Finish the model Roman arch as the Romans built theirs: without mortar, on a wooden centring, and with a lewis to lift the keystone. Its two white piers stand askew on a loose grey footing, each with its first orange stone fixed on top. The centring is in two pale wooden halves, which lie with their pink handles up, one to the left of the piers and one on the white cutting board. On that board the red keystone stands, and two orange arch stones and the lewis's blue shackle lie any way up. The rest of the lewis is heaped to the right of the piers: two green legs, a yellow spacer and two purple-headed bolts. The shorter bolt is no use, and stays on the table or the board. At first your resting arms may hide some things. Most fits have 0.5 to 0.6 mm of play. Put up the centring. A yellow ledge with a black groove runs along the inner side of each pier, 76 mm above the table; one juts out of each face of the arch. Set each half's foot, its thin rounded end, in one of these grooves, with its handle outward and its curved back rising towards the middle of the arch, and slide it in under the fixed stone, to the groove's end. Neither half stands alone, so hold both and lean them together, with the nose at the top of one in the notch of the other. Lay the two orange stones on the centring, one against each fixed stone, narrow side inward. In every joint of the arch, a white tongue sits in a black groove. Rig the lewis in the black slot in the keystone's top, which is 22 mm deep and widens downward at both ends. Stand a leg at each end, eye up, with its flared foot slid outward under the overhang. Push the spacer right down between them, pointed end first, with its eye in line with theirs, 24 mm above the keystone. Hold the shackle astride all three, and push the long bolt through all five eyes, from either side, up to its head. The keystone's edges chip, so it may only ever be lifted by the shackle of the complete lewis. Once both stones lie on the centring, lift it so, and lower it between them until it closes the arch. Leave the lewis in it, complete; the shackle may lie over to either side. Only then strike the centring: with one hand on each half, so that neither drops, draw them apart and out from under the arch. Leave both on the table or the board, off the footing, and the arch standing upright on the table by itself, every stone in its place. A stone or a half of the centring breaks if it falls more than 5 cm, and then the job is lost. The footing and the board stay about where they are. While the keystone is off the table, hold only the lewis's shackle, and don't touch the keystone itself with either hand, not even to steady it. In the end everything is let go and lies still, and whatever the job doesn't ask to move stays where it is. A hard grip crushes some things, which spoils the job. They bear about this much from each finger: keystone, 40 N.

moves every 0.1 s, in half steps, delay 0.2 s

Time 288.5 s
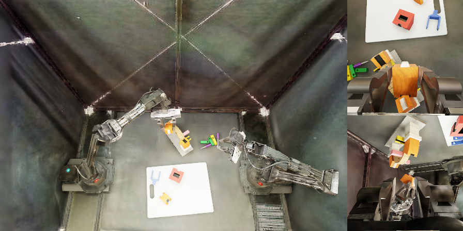C563 R557749340426558534458500409029 L495760363516587454401512489040

L526520542488458510490
L523520536489462508490
L514516525491474505490
L507514521491472505490
